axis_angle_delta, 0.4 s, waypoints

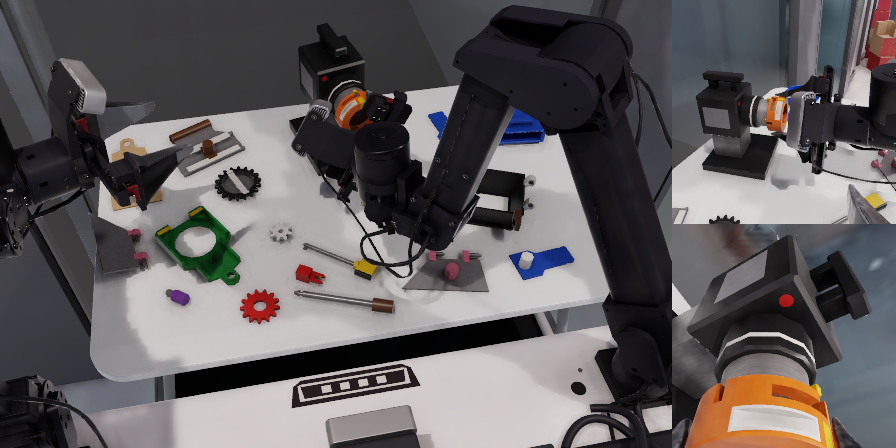R 408 -88 109, 99 -4 -14, 10 -47 88, 62. L 305 165 216, 44 -89 -9, -90 -44 1, 88. Camera -271 78 698, 64 -12 -76, -19 -98 0

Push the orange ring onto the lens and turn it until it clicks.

right position: 0.7 0.2 0.1; rotation: 0.95 -0.20 0.25 0.4; gripper: 5.0
left position: 0.0 0.0 0.0; rotation: 0.39 -0.74 0.55 0.1
